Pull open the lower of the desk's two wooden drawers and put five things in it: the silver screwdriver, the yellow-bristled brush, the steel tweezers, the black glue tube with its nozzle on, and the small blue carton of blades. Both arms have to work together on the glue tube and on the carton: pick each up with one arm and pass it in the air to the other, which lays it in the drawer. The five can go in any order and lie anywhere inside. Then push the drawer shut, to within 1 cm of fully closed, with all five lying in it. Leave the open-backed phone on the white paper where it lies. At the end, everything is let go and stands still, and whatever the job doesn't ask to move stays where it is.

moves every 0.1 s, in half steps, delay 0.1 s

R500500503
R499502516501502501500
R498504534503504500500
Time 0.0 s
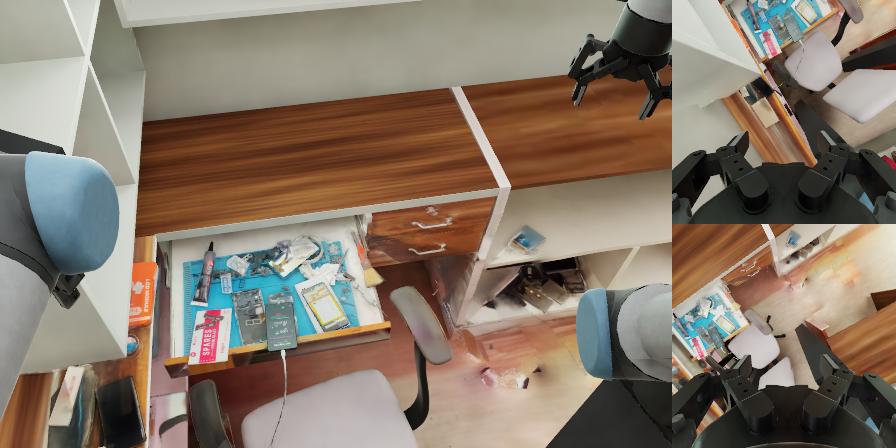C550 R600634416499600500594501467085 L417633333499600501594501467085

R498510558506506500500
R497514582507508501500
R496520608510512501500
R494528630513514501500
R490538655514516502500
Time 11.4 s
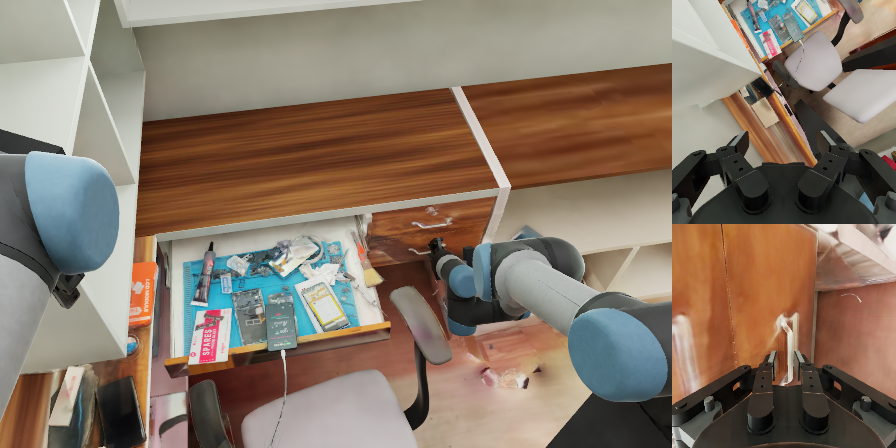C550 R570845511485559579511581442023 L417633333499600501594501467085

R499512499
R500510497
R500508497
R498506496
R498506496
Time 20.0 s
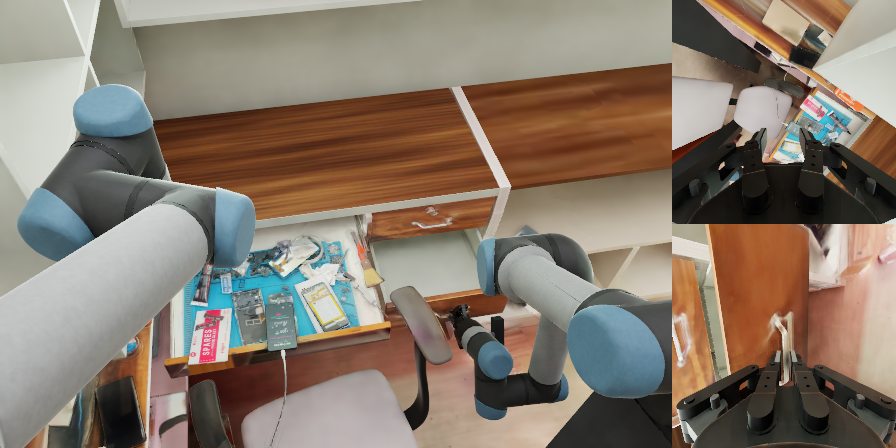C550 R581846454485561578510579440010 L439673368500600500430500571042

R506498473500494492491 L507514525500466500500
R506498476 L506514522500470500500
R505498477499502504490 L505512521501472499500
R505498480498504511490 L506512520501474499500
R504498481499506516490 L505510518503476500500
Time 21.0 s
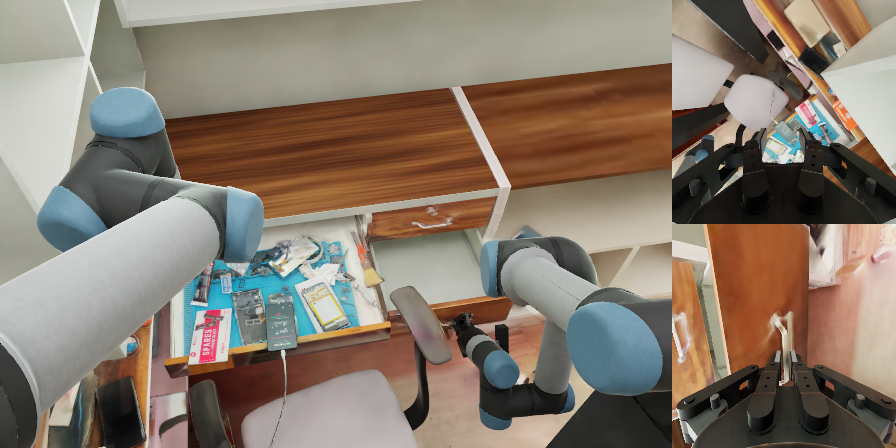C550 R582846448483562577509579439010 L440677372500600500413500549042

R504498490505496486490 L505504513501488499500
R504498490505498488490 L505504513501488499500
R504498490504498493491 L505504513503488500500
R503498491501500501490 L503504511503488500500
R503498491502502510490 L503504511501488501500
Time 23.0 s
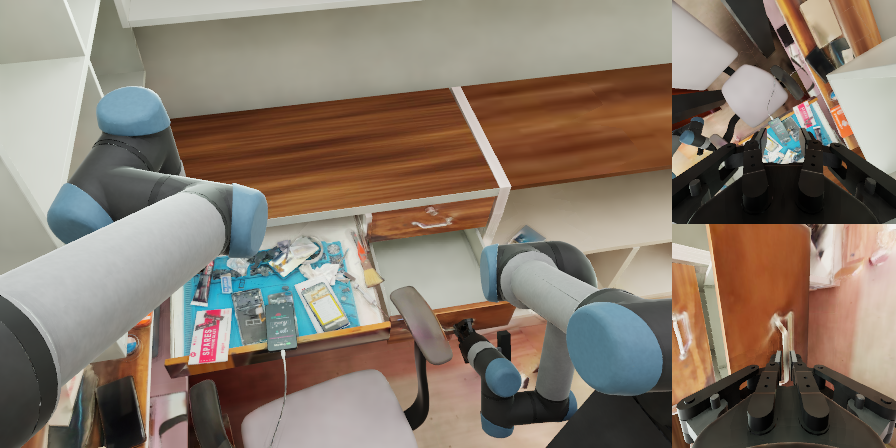C550 R583846444484561578510579440010 L441679376501600500406500533042

hold
R500498503501502499518
R500498503501502499518
R500498503501502499518
R500498503500500500518
R500500503500500500514
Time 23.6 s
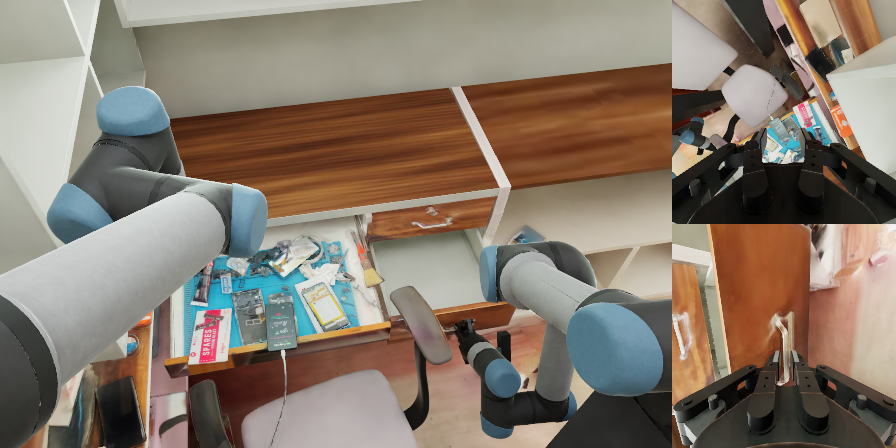C550 R583846443484561578509580440021 L441679376501600500406500533042

R500500503
hold
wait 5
R505466472
R511428444
R509382446
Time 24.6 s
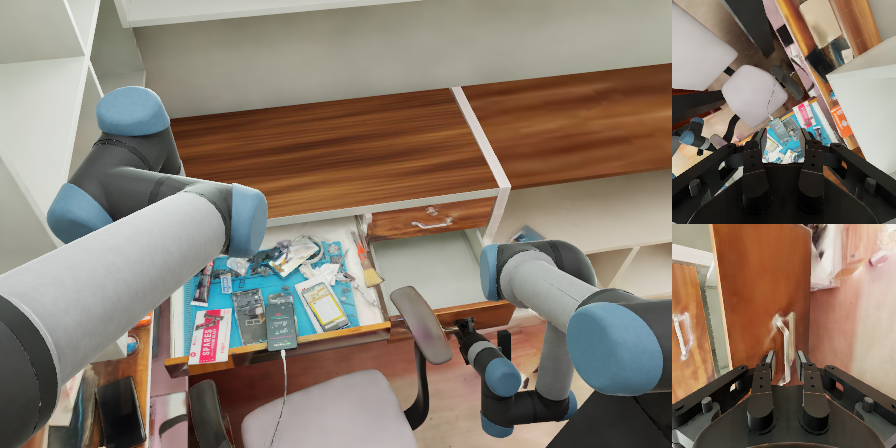C550 R583845443484561578510579440028 L441679376500600500406500533042

R508346456
R500322473500500500518
R497356486500500500518
R491350495499500501518
R469352501493498502518
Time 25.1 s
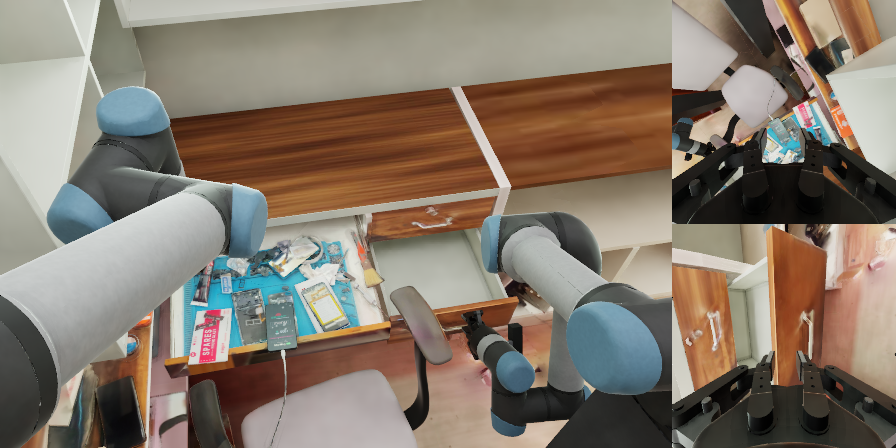C550 R584826438484561578510579440028 L441679376500600500406500533042

R445344506487496502509
R411348513479494502500
R385356518470492503500
R403396514476494502500
R390404515473492502500
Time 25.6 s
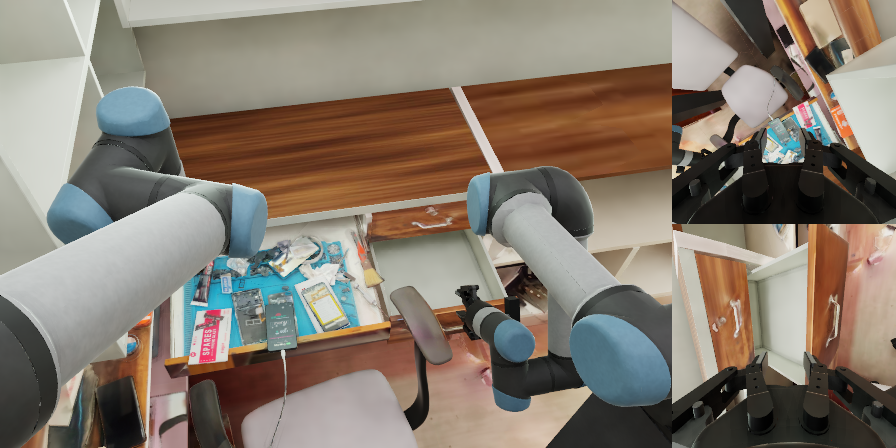C550 R575802440482567572510574434045 L441679376500600500406500533042

R379408516470492503500
R363404521465492503500
R349398524462490503500
R382420516470492503500
R378418517469492501500
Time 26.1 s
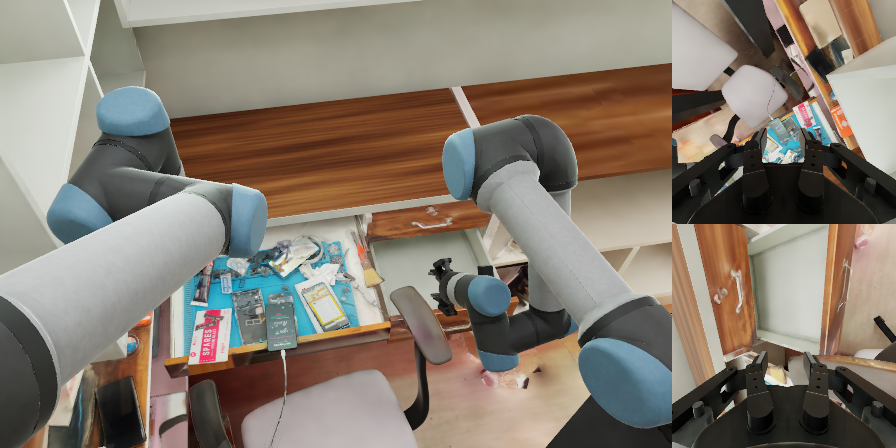C550 R556788443478578559512562423045 L441679376500600500406500533042

R372414518468492503500
R358406521465490503500
R347398524461490504500
R380420517469492504500
R376416519469492504500
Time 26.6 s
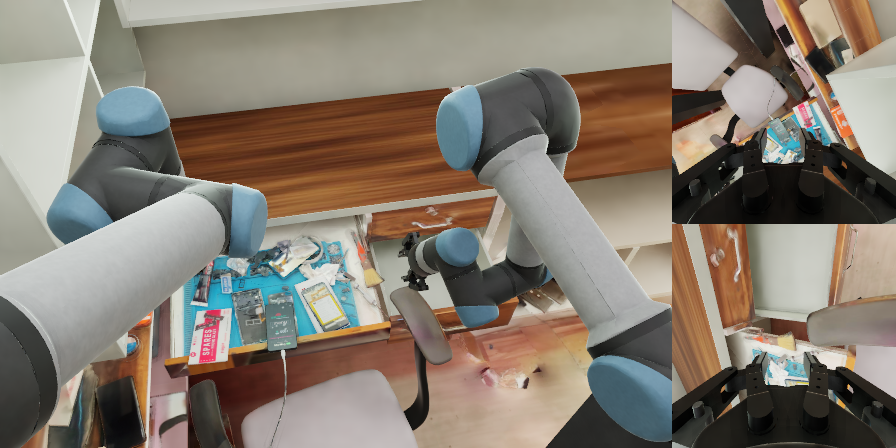C550 R537775447474587543516548413045 L441679376500600500406500533042

R372412520468492503500
R358404524465490503500
R385422518472492504500
R378416520470492503500
R372412520469492504500
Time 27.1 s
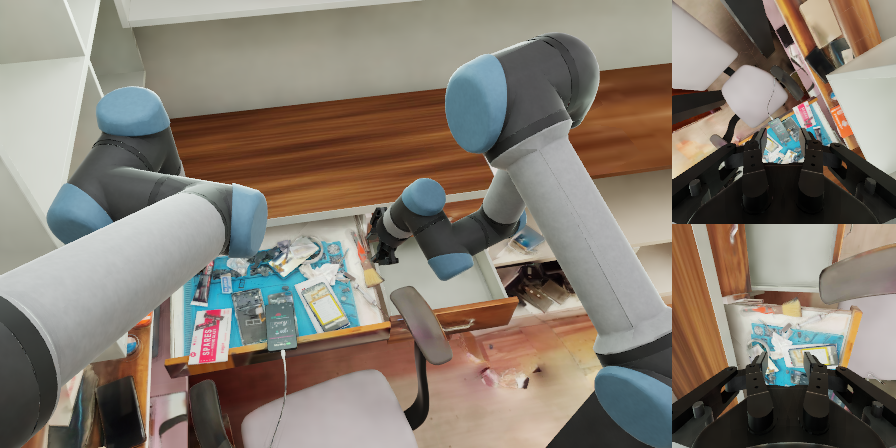C550 R518763450471592526519532407045 L441679376500600500406500533042

R358404524466492504500
R385422518472492504500
R378416520470492503500
R371410522469492504500
R357402525465490503500
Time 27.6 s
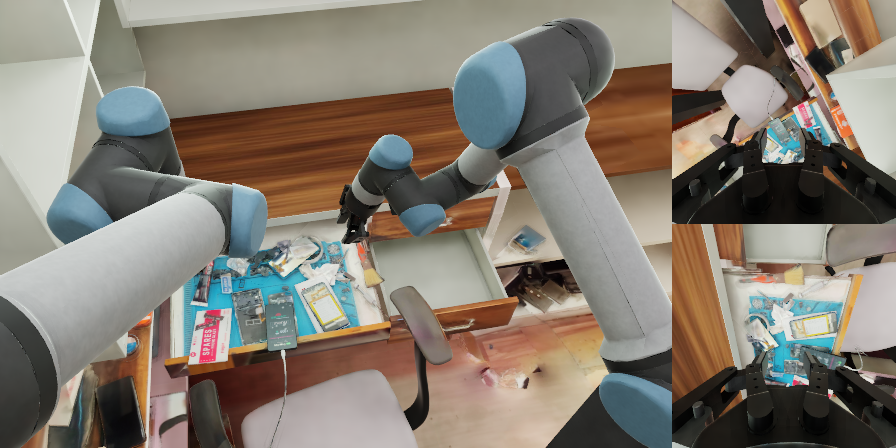C550 R502752453469595512522519404045 L441679376500600500406500533042

R383420520472492504500
R378414520470492503500
R411436513479494502500
R435454508485496502500
R461474504492498500500
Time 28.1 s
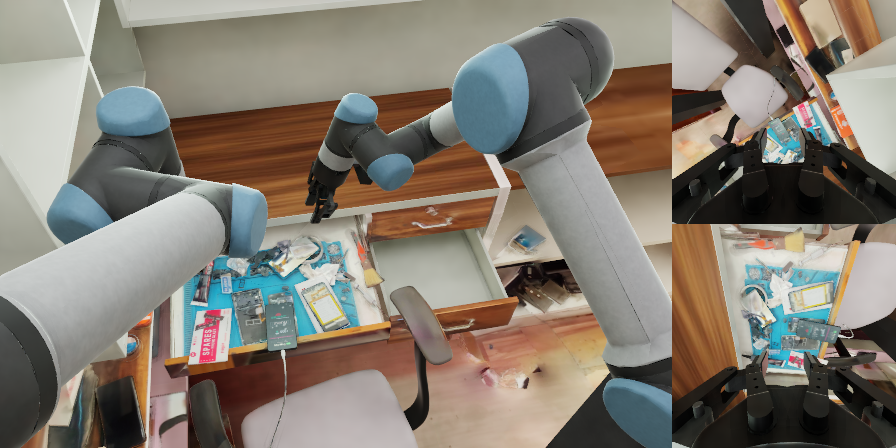C550 R483739457468594494527503404045 L441679376500600500406500533042

R479490499
R489500498
R493504496
R496506496
R497506497
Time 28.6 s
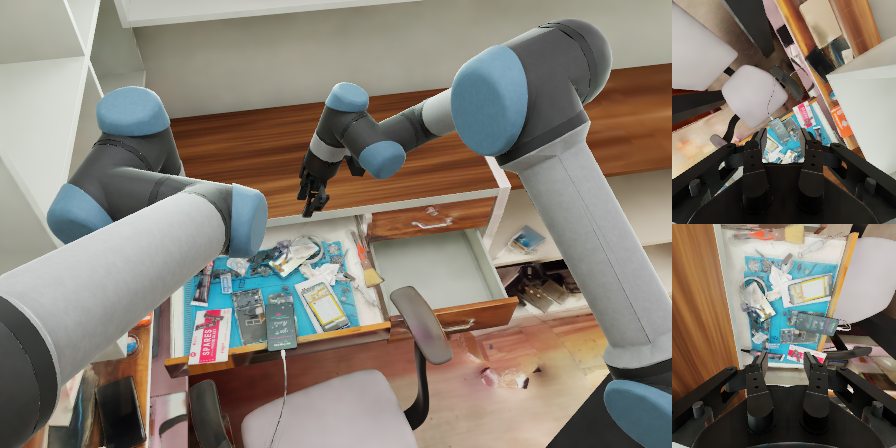C550 R479736458468594491527500404045 L441679376500600500406500533042

R499504499
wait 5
L500502506
L501504525500498503500
L499510554
L499518589500494506500
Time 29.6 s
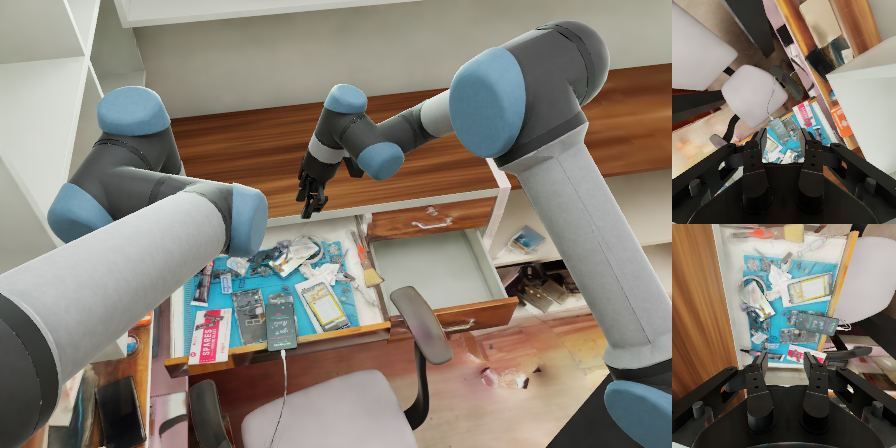C550 R479737457468594491527500404045 L441679377500600500406500533042

L498532629500492506500
L493548663502490507500
L488570696502488507500
L481596720502486510500
L474624737502484510500
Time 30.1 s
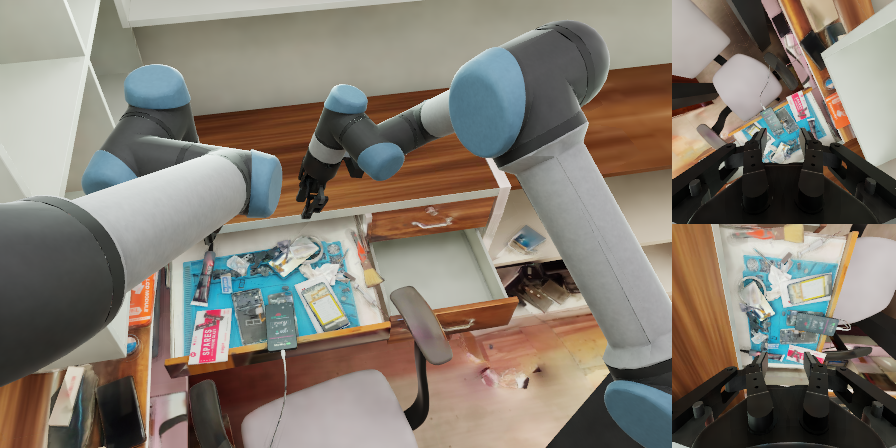C550 R479737457468594491527500404045 L441684396497600500405497530042

L476606685502486510500
L469632689502486510500
L462660691502484510500
L467634650500488508500
L458666660500486508500
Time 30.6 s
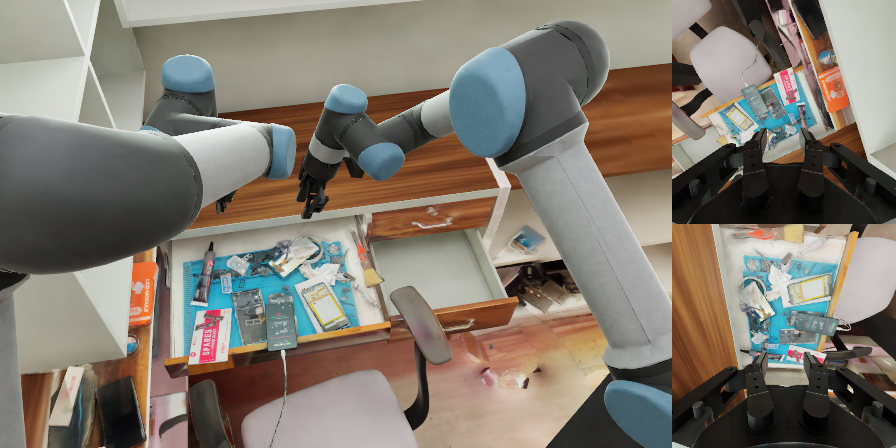C550 R479737457468594491527500404045 L438702427492600501403492523042

L448698659502484510500
L455666625502488507500
L445700627502486510500
L438726620502486510500
L448686591500488508500
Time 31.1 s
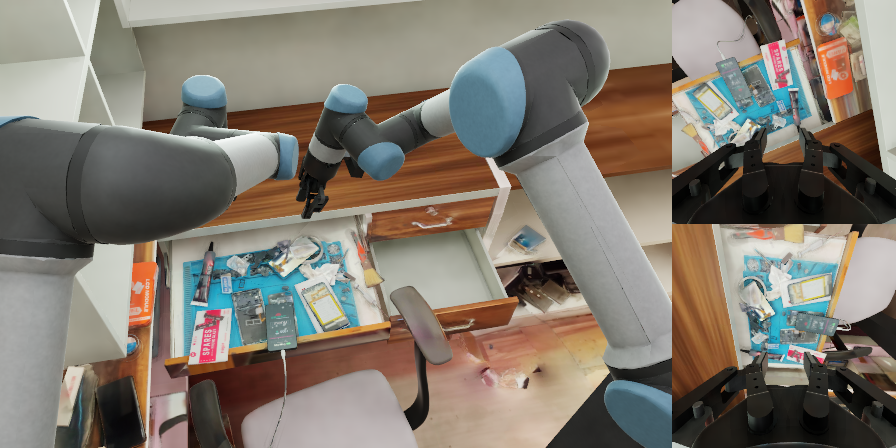C550 R479737457468594491527500404045 L432727449488599501402488516042

L440714586500486508500
L433732572500486508500
L444688552502488507500
L439706542502488507500
L437714526500488508500
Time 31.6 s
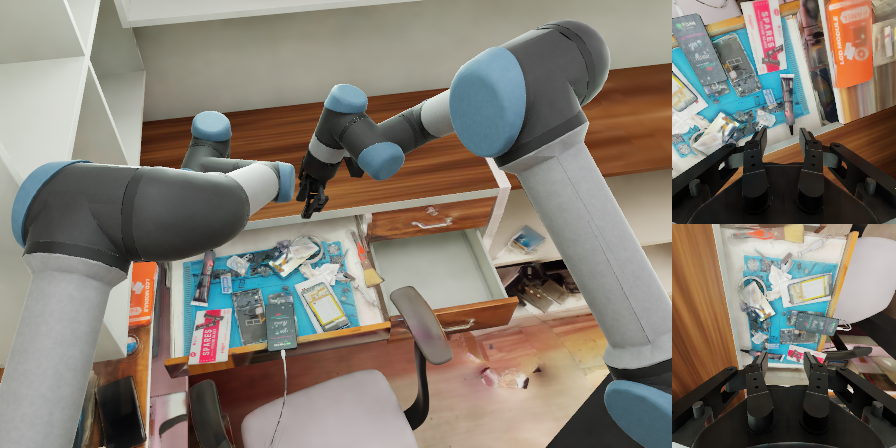C550 R479736457468594491527500404045 L424758462483599501402483510042

L434724515500488508500
L434720504500488508500
L439700495502488507500
L447666489500490506500
L460624487502492504500
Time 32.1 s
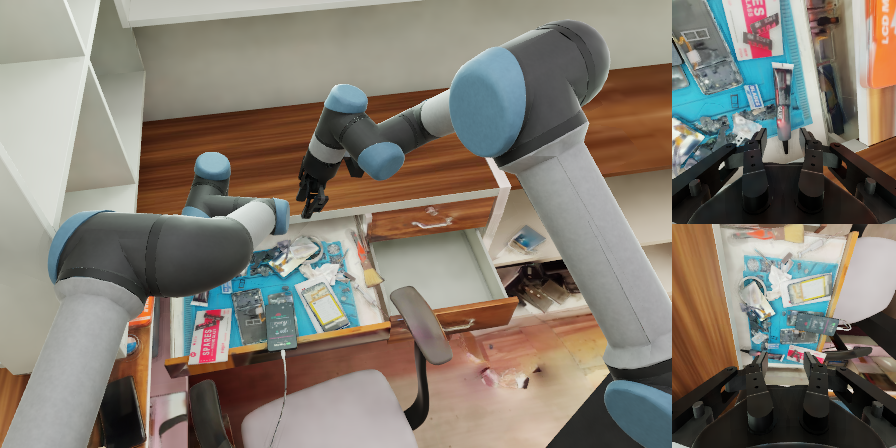C550 R479736457468594491527500404045 L416788465479598501402479504042

L471582487500494503500
L480552489
L486530492
L490518493
L491512495
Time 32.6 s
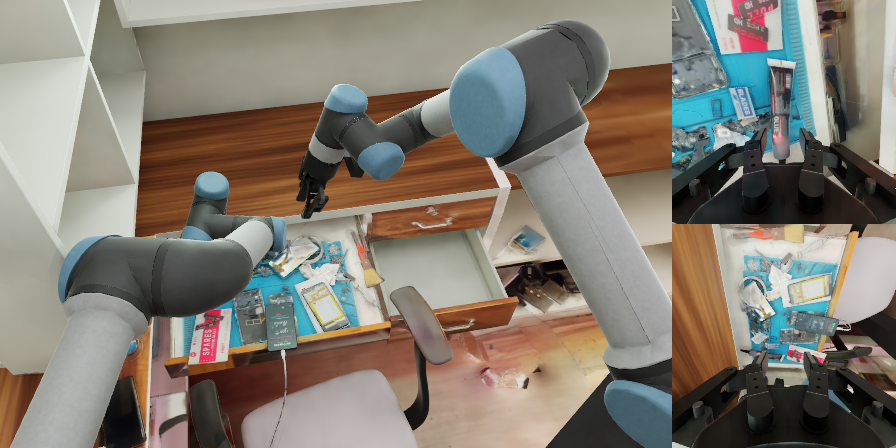C550 R479736457468594491527500404045 L413800464478598501403478502042

L491510495
L493508496
L496506496
L497504497
hold
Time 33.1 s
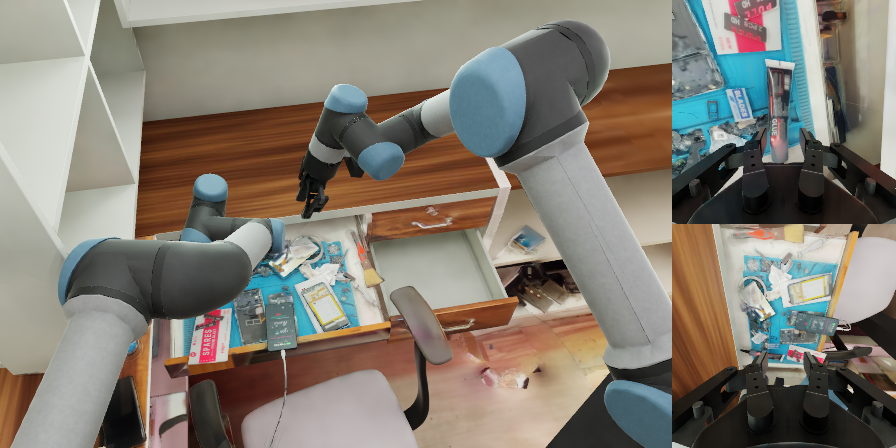C550 R479736457468594491527500404045 L412801464478597500403478501042

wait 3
L504506498
L506512497
L507520495
L508522494
L508524497
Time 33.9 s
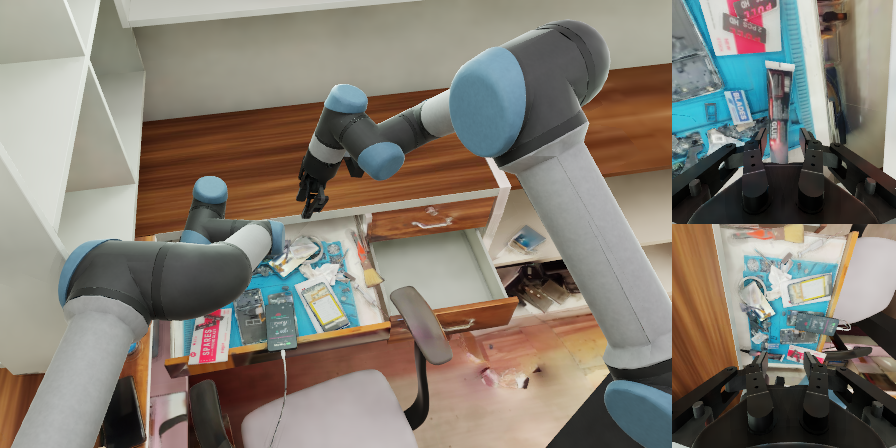C550 R479736457468594491527500404045 L411802463478597500403478501042

L507522498
L506522500
L504520501
L503518503
L501516501
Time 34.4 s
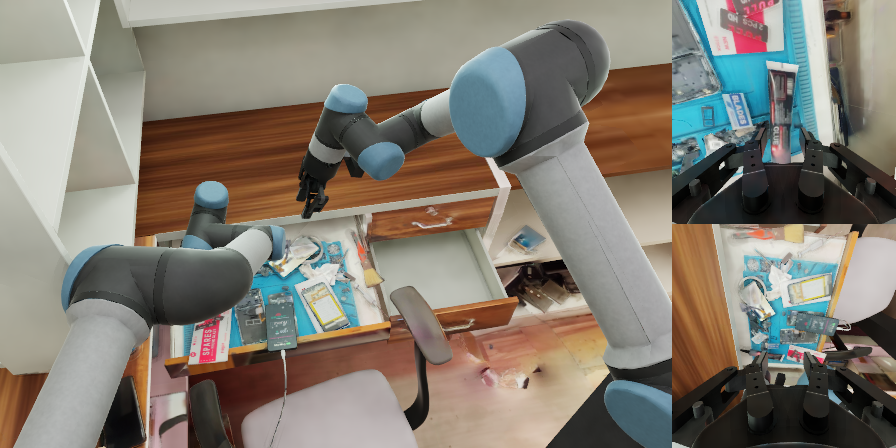C550 R479736457468594491527500404045 L411806463478597500403478501042

L501514501
L501514501
L500512500
L500512500
L500510500
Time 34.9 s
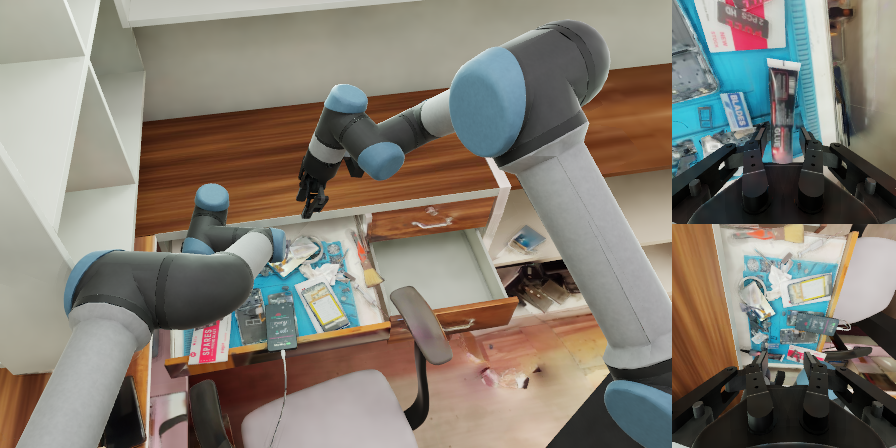C550 R479736457468594491527500404045 L411808463478597500403478501042

L499510499
L499510499
L499510499
L499510499
L499508499
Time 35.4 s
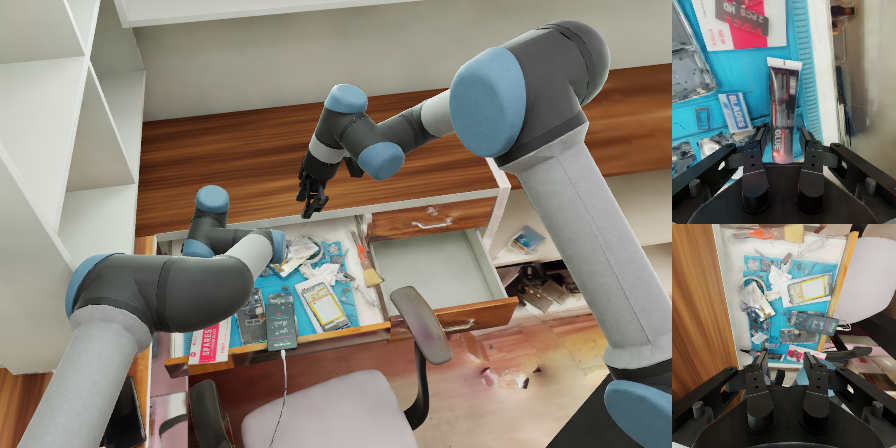C550 R479736457468594491527500404045 L411809463478597500403478501042

L499508499
L499508499
L499508499
L499508499
L499506499
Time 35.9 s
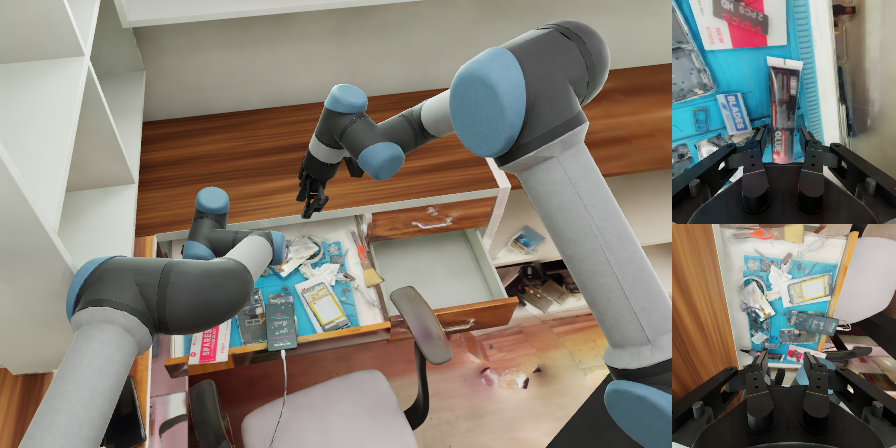C550 R479736457468594491527500404045 L411811463478597500403478501042

L499504499
hold
hold
hold
L500502500500502500460
L500500500500502500460
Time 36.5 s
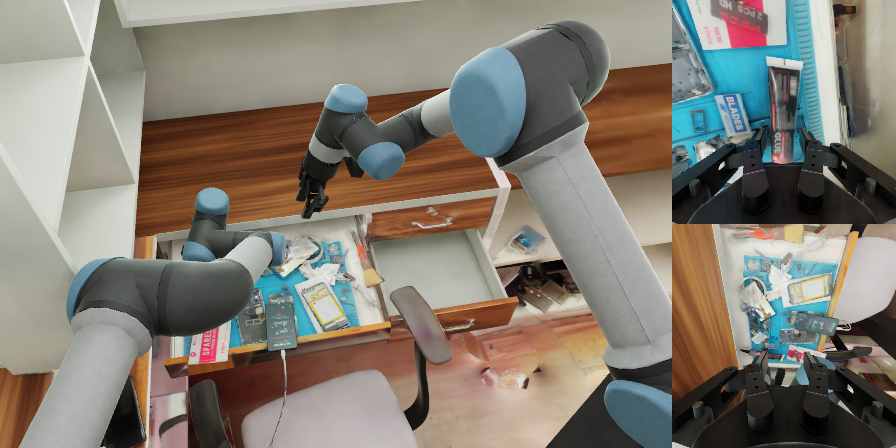C550 R479736457468594491527500404045 L411811463478597500403478501042

L500500500500500500460
hold
L500500500500500500467
L500498500500500500467
L500498500500500500467
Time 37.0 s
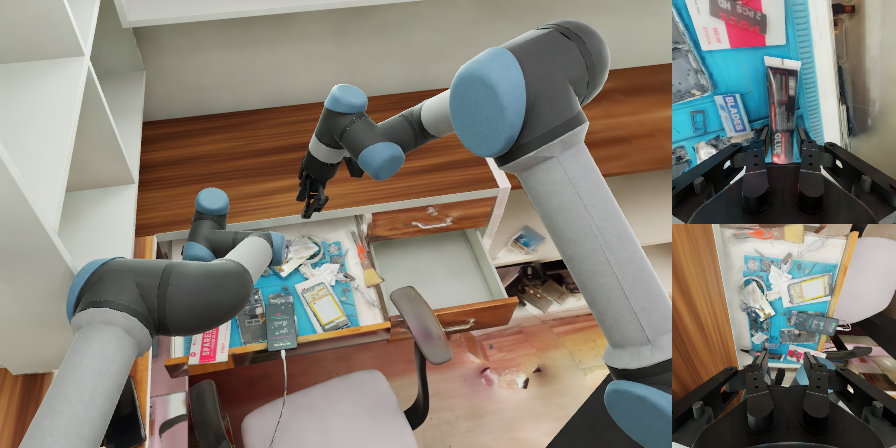C550 R479736457468594491527500404045 L411811463478597500403478502033

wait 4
L516460477
L531424455
L552392447500512497490
L572370449503524494490
L584370463503538491490
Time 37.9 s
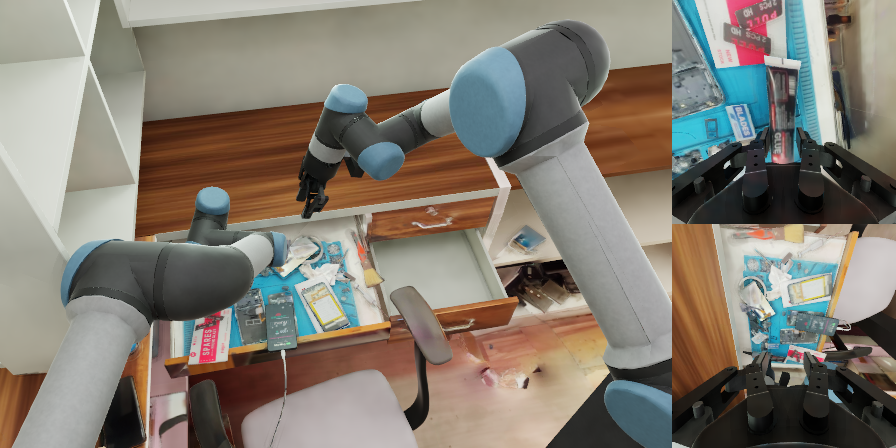C550 R479736457468594491527500404045 L413805458478597500403478503033

L590378477504548487490
L593386488502556486490
L595394498504560484490
L593398502504562484490
L595400504504562484490
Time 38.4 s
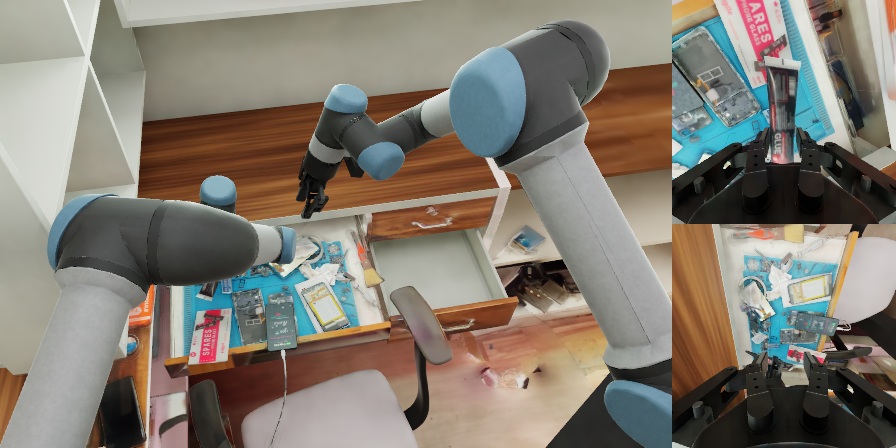C550 R479736457468594491527500404045 L425789454485599505405484527033

L595400506504562484490
L596400505502562483490
L596400505504564481490
L596400505504564481490
L595400504505564483490
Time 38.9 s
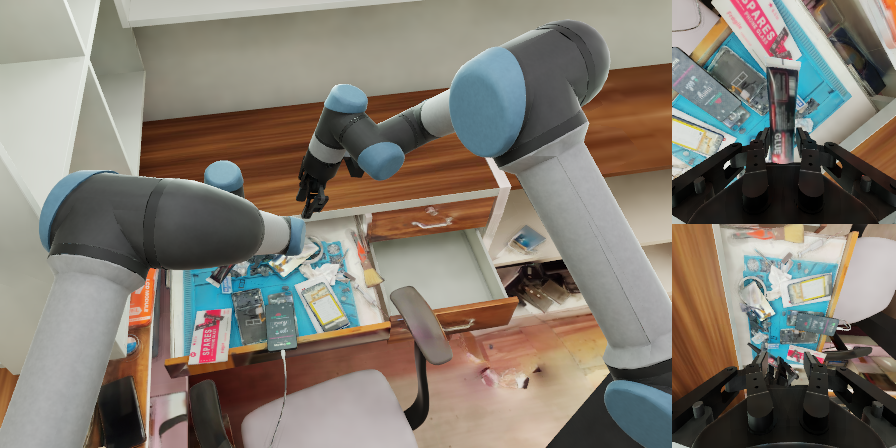C550 R479736457468594491527500404045 L437777453494599508416491553033

L595400504505564483490
L595400504504564484490
L595400504504562484490
L596400502504562484490
L595400501502562483490
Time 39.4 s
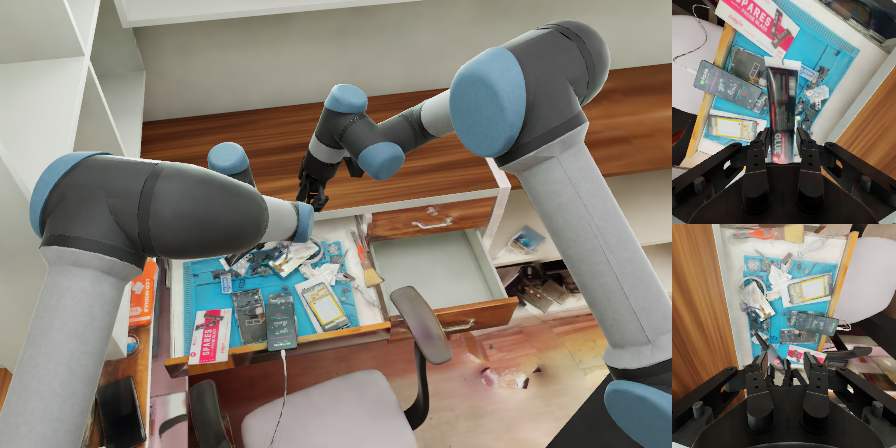C550 R479736457468594491527500404045 L452762453507599509439497579033

L595400501502564483490
L595400501502564483490
L574422500504548487490
L552442502503534491490
L534460504503520494490
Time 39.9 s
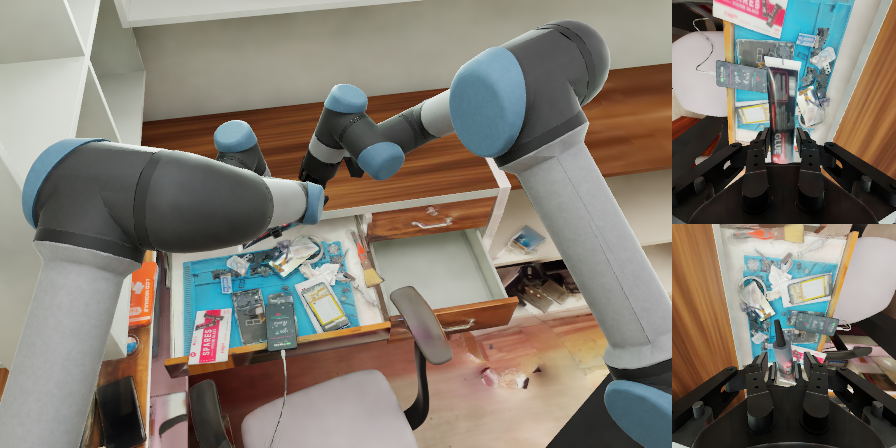C550 R479736457468594491527500404045 L464749453518598506466501594033

L521474503503510497490
L514482505
L512484505
L509488505
L507492504
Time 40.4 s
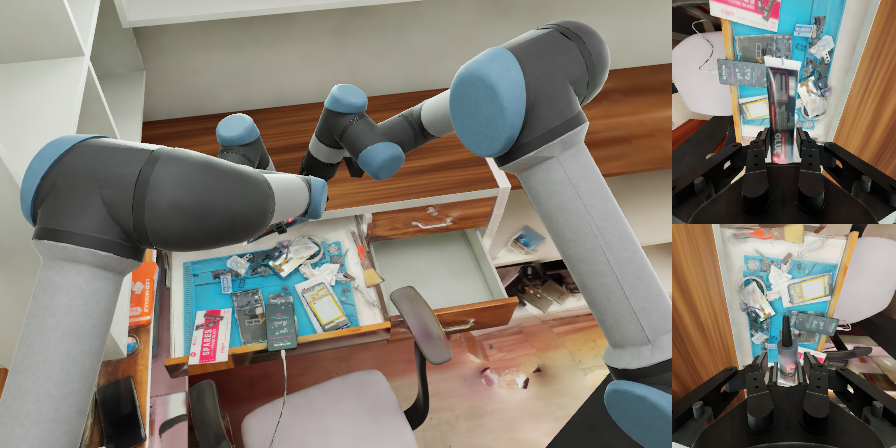C550 R479736457468594491527500404045 L467746453520598505472500596033

L503496503
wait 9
R497506497
R493512496
R490516496
R488520495
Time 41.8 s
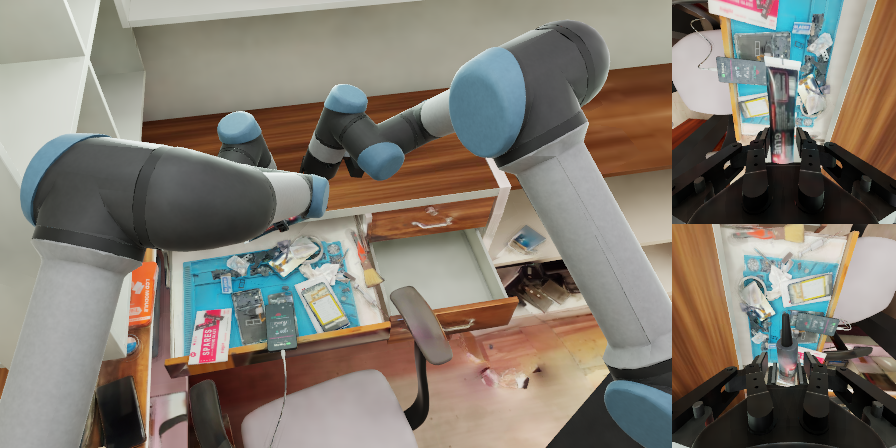C550 R479737457468594491527500404045 L468745453520598506472500596033

R488522495
R488522495
R490520493499500501500
R490520493
R491518495
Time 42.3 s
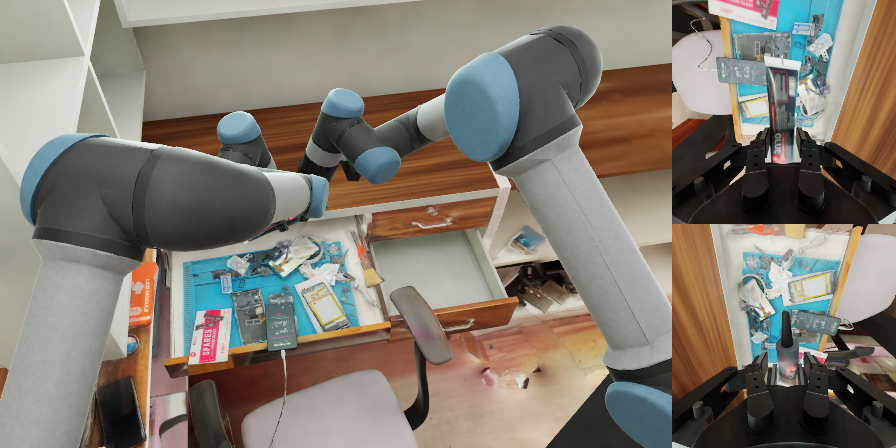C550 R477739457467594491527500404045 L468745453520598506472500596033

R493518493
R493516493
R494514495
R494514495
R494512495
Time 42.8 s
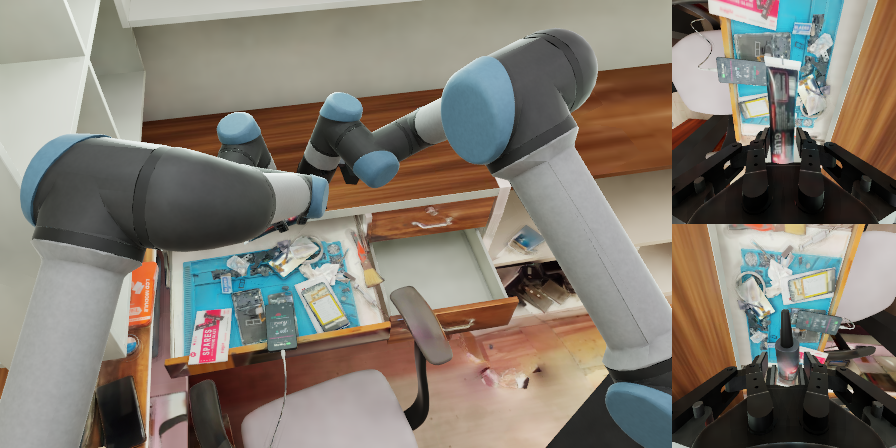C550 R476741456467594491527500404045 L467745453520598506472500596033

R494512495
R494512495
R494512495
R496512496
R496512496
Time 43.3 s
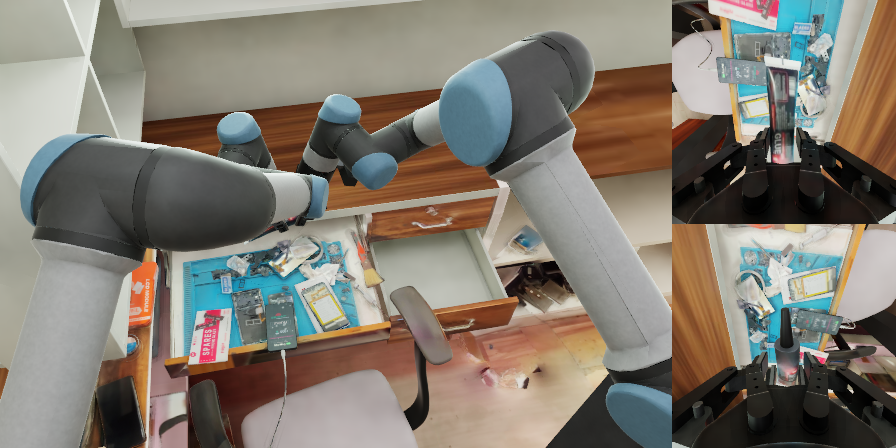C550 R475742456467594491527500404045 L467745453520598506472500596033

R496512496
R496514496
R494514495
R496512496
R497510494
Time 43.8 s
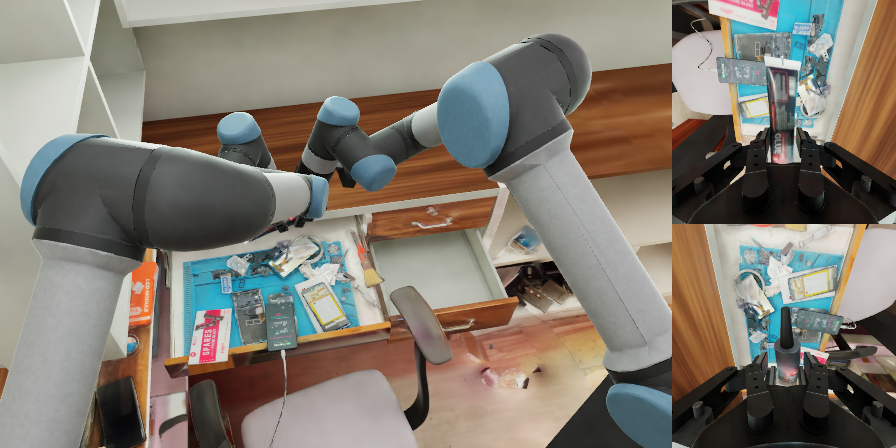C550 R475743456467594491527500404045 L467745453520598506472500596033

R498508496
R500506497
R500506497
hold
hold
